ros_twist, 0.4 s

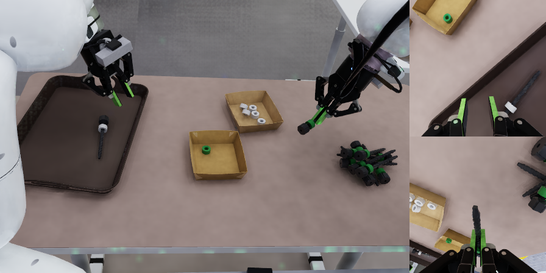R 472 -179 104, -11 42 -90, -81 -57 -16, 8. L 542 301 104, -17 -40 -90, -68 70 -19, 35. Camera -256 197 709, 73 -10 -67, -7 -99 8

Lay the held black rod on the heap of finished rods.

right_twist: {linear: {x: -0.050, y: -0.137, z: -0.012}, angular: {x: -0.01, y: 0.16, z: -0.05}}
right_gripper: {position: 0.000}
left_twist: {linear: {x: 0.017, y: 0.050, z: -0.008}, angular: {x: 0.23, y: -0.01, z: -0.70}}
left_gripper: {position: 0.035}
